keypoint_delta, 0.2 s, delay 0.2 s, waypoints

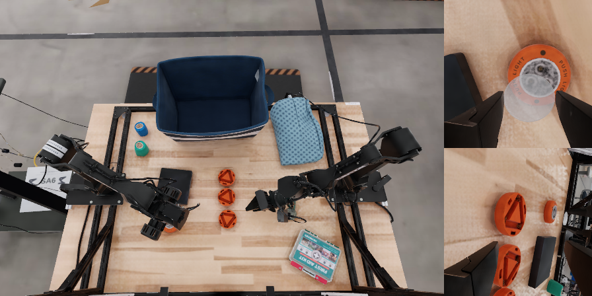R 99 940 203, -82 53 -23, -51 -85 -14, 53. L -204 973 181, 10 99 -3, -40 1 -92, 40. Camera 1037, -1 91 42, 100 1 0

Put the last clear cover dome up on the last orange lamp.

R500500501504505500498497499 L502504493502500509498500487
